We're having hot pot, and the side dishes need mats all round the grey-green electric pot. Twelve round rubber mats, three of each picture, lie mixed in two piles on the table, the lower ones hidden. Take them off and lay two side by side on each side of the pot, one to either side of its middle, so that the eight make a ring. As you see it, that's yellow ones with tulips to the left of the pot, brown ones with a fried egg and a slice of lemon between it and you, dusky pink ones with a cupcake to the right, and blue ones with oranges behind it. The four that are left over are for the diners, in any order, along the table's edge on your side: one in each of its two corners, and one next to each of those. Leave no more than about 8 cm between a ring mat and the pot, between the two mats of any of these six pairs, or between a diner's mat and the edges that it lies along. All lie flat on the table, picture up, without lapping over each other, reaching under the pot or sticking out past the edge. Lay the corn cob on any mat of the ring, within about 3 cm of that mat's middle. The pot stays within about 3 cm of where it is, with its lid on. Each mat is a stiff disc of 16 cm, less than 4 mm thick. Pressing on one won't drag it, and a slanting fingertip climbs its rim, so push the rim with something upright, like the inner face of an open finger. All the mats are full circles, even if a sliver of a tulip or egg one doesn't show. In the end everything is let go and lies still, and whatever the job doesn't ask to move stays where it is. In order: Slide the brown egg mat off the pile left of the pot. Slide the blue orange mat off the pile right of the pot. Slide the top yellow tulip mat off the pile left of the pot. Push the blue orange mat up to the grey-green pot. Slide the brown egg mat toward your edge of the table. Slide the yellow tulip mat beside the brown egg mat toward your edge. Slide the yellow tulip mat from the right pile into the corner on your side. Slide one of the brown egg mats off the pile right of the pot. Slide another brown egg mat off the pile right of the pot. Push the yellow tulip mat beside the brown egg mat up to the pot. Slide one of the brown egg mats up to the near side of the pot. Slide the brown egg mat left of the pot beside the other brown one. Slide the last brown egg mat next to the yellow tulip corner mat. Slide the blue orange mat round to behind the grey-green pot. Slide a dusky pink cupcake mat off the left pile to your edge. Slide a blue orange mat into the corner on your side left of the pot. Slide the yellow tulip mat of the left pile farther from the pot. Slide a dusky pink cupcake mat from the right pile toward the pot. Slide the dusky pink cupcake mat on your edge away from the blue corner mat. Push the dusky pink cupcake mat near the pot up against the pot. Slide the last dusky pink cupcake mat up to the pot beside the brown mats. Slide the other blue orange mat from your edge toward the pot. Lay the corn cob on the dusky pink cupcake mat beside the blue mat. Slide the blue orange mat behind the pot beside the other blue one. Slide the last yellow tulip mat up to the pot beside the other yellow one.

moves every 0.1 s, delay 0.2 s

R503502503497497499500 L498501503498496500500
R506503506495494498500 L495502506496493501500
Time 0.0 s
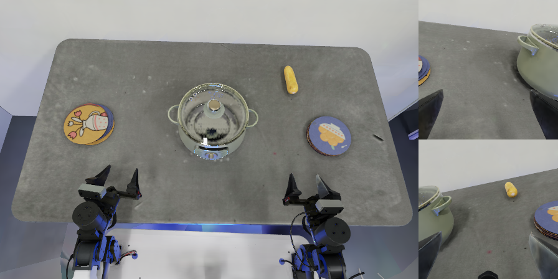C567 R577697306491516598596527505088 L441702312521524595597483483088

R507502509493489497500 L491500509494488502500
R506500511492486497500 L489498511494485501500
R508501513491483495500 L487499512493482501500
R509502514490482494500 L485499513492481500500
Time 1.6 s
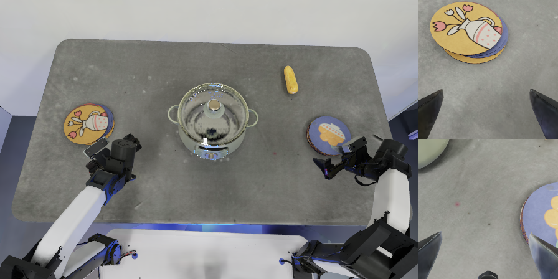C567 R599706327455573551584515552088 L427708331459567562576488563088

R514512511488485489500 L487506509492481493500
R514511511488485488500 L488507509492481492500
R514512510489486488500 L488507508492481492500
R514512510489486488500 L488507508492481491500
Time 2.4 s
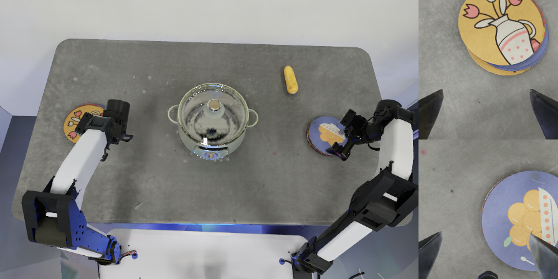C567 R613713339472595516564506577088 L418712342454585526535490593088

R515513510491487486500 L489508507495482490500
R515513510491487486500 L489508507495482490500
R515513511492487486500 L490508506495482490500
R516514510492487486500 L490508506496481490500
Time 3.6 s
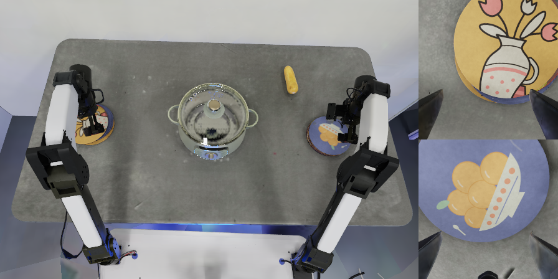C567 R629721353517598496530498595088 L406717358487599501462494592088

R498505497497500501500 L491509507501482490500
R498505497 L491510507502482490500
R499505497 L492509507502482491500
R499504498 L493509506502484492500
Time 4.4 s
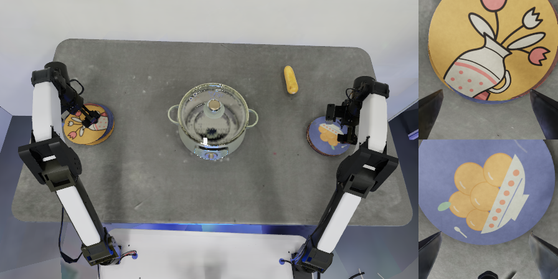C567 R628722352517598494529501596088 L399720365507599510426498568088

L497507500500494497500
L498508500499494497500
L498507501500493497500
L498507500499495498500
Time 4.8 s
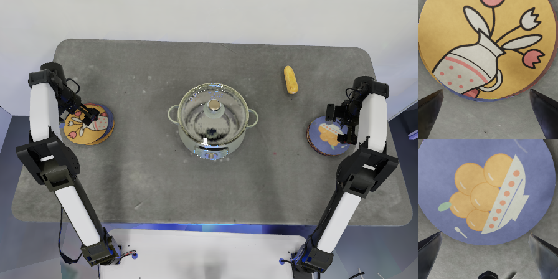C567 R628722352517598494529501596088 L397720368510598515420499560088

L499507497498498499500
L501506496497499499500
L501506496497499499500
L501506495497500499500
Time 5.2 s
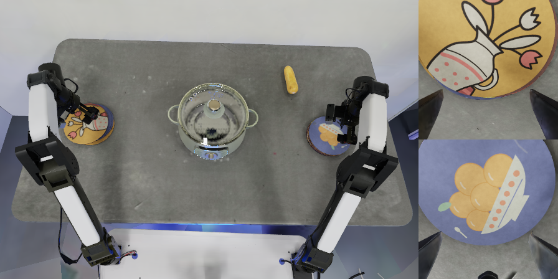C567 R628722352517598494529501596088 L396721369510598517417499556088

L501506495497500499500
L501505496
L501504497
L500503498
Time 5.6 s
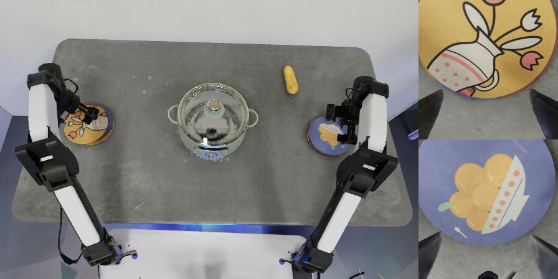C567 R628722352517598494529501596088 L396721368511598516417500556088

hold
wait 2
R509503497 L506503507500503500500
R518506493 L513506514500506501500
R529511490501501500500 L522511521500509501500
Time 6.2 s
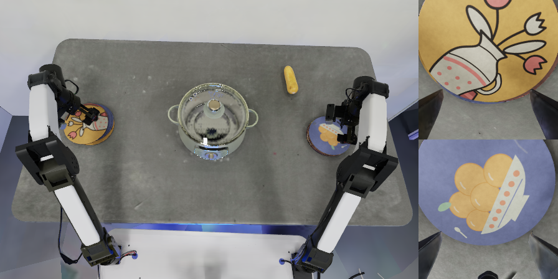C567 R628722352517598494529501596088 L397722368511598515417501556088

R533512490 L526514525500511500500
R525508495 L519512519500508500500
R516510498 L513513511499506500500
R511514498 L509514509500505500500
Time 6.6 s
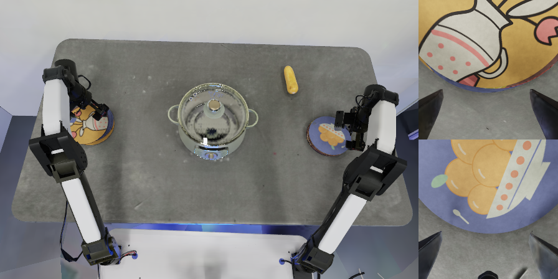C567 R639727348516598493532502595088 L404727376513598514423501564088

R504511500 L505511504500504500500
R500505502 L502506500
R495502503 L498501498
R493501502 L496497497
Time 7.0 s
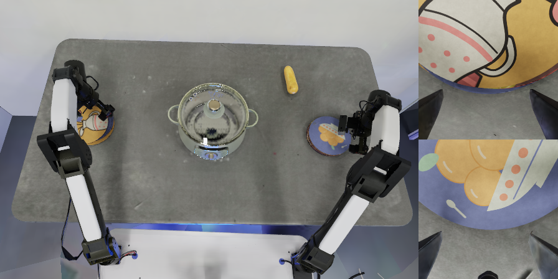C567 R642731347516598494531501595088 L407732378513598512427502568088

R490499503 L493495493
R489497504501501501500 L490496491
R489497504 L489497490500498502500
R488497504501501502500 L490497490499497502500
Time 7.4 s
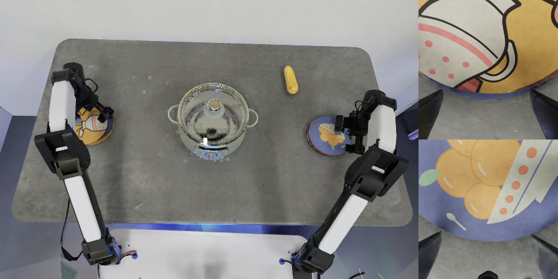C567 R639733347516598494530501595088 L406733376514598513427502569088

R482498505501501503500 L486497486498496503500
R474498507502501505500 L483498481498496503500
R465499510503499506500 L478499474497495503500
R459500512503498507500 L474499470496495504500
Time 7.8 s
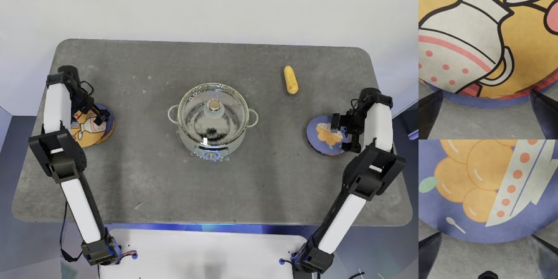C567 R635732349516599494531501595088 L403732373513598513426501567088

R467499511502499506500 L479499475497496504500
R468499510502499506500 L479498474497497504500
R467500510502499505500 L479498472498497503500
R466501510501499505500 L478498471497496503500
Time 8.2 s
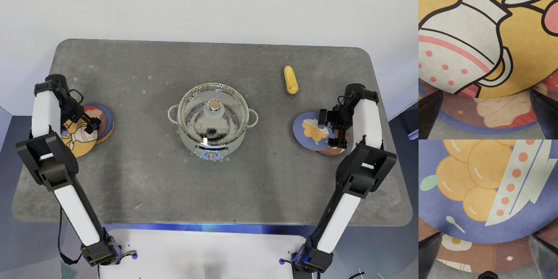C567 R623732353510599496529501596089 L395732364511599511422502562088

R462501510501500505500 L477498471497495504500
R462501509501502505500 L477498470497494504500
R475500506501502504500 L483498479498496503500
R481500504501502503500 L486498484499496503500
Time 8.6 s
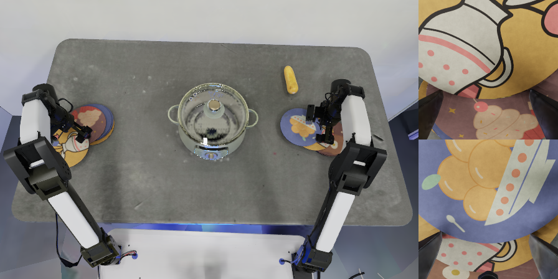C567 R611732358506600498527500596089 L388732354509599509418502557088

R483501503500503503500 L490498486499496502500
R486506503500503502500 L491502488499497502500
R489510502 L494507492499498502500
R493513501 L496509495
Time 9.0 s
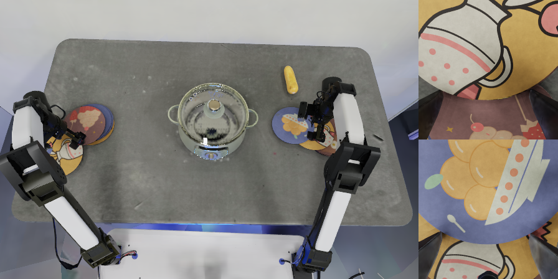C567 R604732359504600499530500595089 L383733348507599508415502553088

R493516501 L495512495
R490515502500501503500 L494511493498497502500
R488514502500502503500 L493510491497497502500
R480515504500504504500 L489510485496494502500
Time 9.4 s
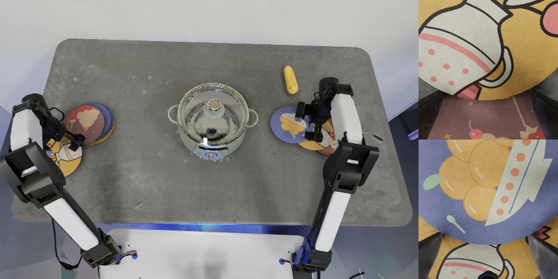C567 R603732359505600499531499595089 L383734347507599510415501552088

R472514505500505505500 L486510479496492503500
R458514508500509507500 L482510470495488503500
R444515510501512510500 L477510460492486504500
R448515509502508512500 L481507466491489504500
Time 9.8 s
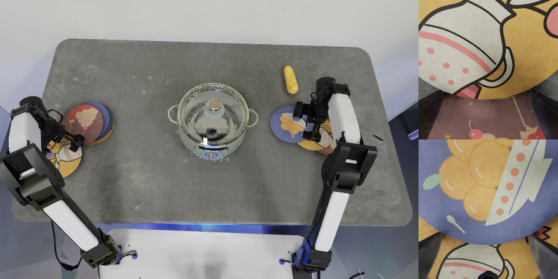C567 R603732360510599498536498593089 L382734346509599514412501548088

R500500500500500500500 L500500500500500500500
R500500500500500500500 L500500500500500500500
L501500502
hold
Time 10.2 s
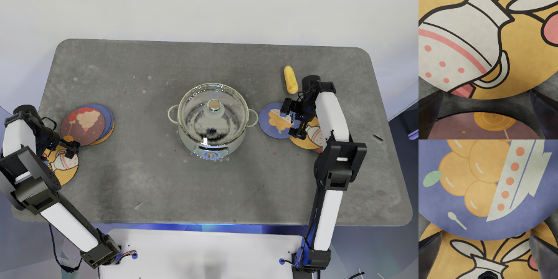C567 R593734362507600500542497591089 L378736340506599510409502541088

R506508498499496503500
R511514496499492508500
R496512499499498507500
R480511502498506502500
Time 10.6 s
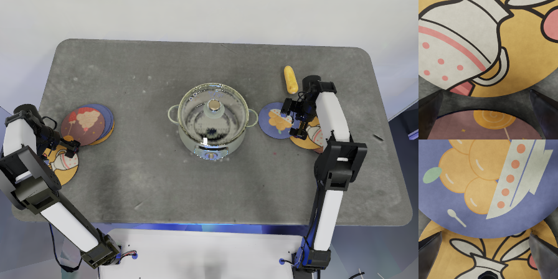C567 R593734362505600501540498591089 L378736341506599510409501541088

R482511502498507499500
R473511502499510502500
R466510503500512505500
R462510503500512506500
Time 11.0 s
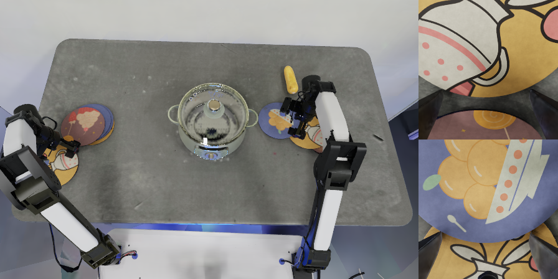C567 R591734363506600500545497589089 L378736341506599511409501541088

R471508502499508507500
R478505501499507506500
R481504499498508504500
R481504499499508504500
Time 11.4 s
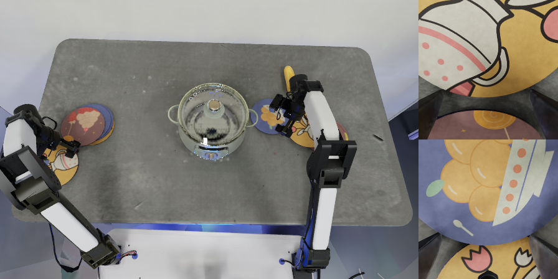C567 R583736365504600501556497583089 L378736341506599511409501541088

R483504498499505503500
R488502499499505502500
R491501500499505501500
R492501501500504501500
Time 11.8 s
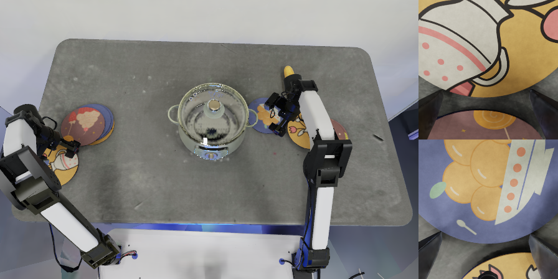C567 R577737365502600500563499578089 L378736341506599511409501541088

R494501501
R496501501
R499503500
R500505499
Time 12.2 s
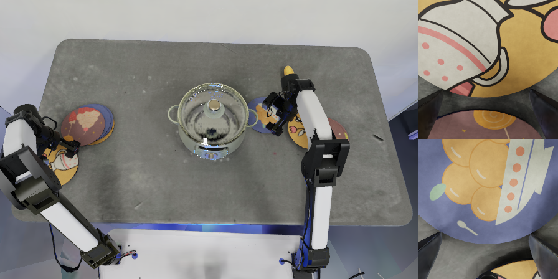C567 R576737365502600499566500575089 L378736341506599511409501541088

R500505499
R500505499
R500505500
R500505500
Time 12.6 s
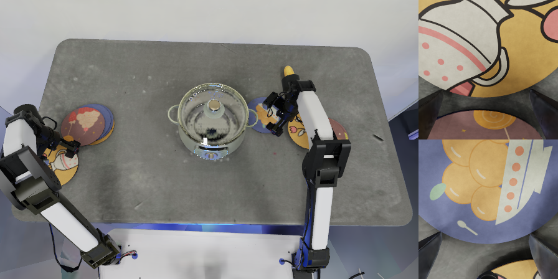C567 R576737365501600500567499575089 L378736341506599511409501541088

R500504499
R500505499
R500504500
R500504500
R500504500
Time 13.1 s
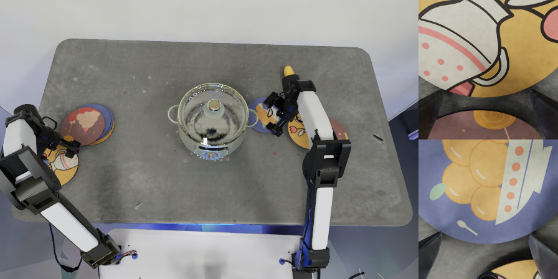C567 R576737365501600500567499575089 L378736341506599511409501541088

R500504500
R500504500
R500504500
R500504500
R500504500 L501492501
R500504500 L501484501
R500504500 L500474504499501502500
R500504500 L498466507498503504500
R500504500 L498476504498502503500
